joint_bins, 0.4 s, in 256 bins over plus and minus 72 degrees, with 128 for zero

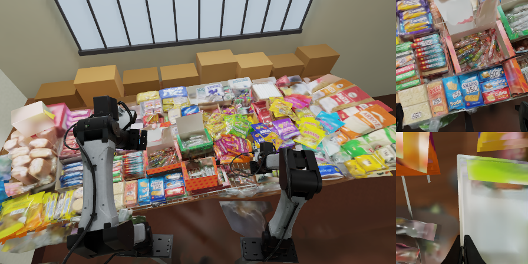R joints -4 113 50 -5 0 -10, 380 -270 56, 38 -3 -92, 8 -99 7, 3. L joints 12 76 98 -83 6 11, 277 282 416, 49 0 -87, 0 -100 0, 98. Camera -122 31 971, 63 2 -78, 3 -100 0

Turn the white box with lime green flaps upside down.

127 125 129 125 128 128 4 128 128 128 128 128 128 255
